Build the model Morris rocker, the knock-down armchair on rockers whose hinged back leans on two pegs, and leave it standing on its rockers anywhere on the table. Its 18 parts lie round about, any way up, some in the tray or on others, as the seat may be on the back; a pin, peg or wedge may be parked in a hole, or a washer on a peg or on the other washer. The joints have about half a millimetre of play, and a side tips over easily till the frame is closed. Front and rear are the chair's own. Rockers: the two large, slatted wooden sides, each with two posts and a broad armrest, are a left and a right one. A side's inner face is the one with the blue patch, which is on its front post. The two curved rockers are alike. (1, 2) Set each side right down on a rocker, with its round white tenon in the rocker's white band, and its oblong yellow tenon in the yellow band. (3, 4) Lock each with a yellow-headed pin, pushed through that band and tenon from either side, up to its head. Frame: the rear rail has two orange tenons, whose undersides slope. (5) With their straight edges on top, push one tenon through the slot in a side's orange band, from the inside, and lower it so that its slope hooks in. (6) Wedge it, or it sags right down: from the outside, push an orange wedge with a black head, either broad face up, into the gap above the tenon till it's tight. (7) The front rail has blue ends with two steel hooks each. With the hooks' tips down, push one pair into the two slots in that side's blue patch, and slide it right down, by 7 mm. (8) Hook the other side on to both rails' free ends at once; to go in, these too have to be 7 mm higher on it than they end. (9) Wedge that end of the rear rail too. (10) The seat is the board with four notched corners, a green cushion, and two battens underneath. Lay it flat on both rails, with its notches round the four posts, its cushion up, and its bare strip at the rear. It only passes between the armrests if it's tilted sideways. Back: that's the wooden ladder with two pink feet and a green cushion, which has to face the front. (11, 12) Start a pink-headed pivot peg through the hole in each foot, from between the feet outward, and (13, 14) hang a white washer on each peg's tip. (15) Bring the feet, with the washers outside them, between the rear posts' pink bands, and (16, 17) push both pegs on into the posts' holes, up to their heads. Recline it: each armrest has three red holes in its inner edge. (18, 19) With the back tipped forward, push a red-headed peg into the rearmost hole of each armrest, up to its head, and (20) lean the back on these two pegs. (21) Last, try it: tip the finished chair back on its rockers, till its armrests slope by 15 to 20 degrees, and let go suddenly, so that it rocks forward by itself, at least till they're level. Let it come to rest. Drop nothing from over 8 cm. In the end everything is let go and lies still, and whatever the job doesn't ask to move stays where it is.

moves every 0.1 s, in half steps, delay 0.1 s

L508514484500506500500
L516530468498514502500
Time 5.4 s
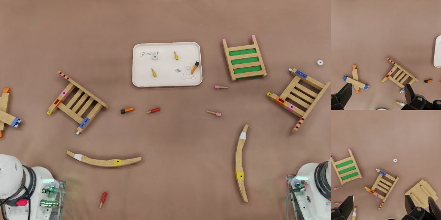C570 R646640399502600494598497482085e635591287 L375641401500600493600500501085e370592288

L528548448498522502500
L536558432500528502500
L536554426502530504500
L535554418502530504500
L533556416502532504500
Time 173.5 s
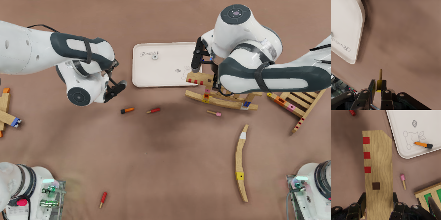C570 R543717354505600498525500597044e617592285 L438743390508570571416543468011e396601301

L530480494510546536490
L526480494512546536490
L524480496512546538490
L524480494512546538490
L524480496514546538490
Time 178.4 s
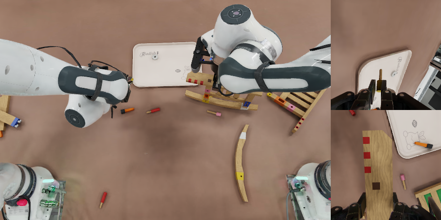C570 R543717354505600498525500597044e617592285 L461738369534564568487431571011e398598291

L540506466520540532490
L542506466520538532490
L544506466520538532490
L544508466520538532490
L548508468522538532490
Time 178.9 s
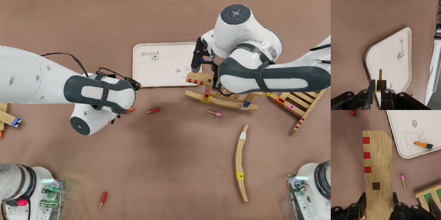C570 R543717354505600498525500597044e617592285 L470738362539564567520424561011e400598289

L550508470522538530490
L556508470522538530490e526510494
L558508470522538530490
L564510470522538532490
L568510466522540532490
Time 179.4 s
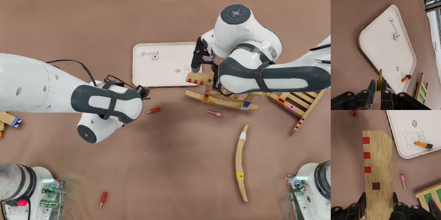C570 R543717354505600498525500597044e617592285 L479738355543562565548423542011e404599287

L574512462524540530490
L580516459524540530490
L584518457524540530490
L590520459524538530490
L594520461524536528490
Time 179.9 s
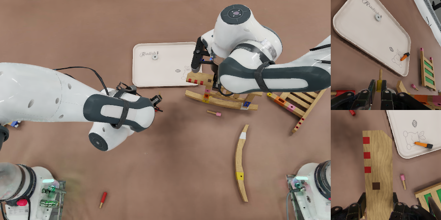C570 R543717354505600498525500597044e617592285 L492738347547562564570431515011e409601284

L598522463522534526490
L582520471518528520490
L584524475514524518490
L586526477514522516490
L590528477512520516490
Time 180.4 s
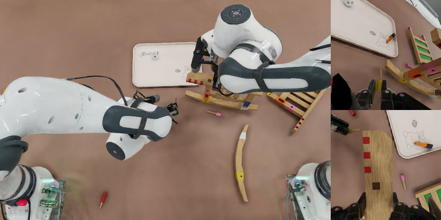C570 R543717354505600498525500597044e617592285 L507740341550560563580440494011e417606281

L598532477510518514490
L602536475508516512490e576560460
L602538477506516510490e578566455
L596540485506514510490
L586538493506512508490
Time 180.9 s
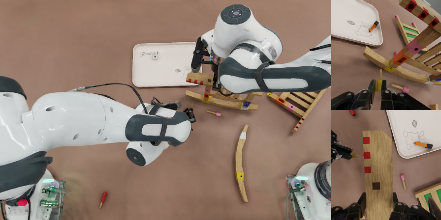C570 R543717354505600498525500597044e617592285 L523744336551560562583446483011e426613277

L566534500504510508490
L544532512502508506490e548554464
L530528520502506506490e542550462
L522526524502504504490
L520524518
